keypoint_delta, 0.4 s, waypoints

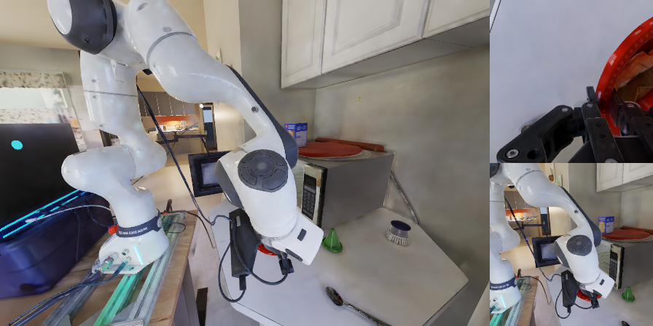R 90 367 351, 19 87 45, -13 -43 89, 18. Camera 493, -1 28 96, 100 4 0

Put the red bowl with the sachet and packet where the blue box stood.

R490553494498495511503512480
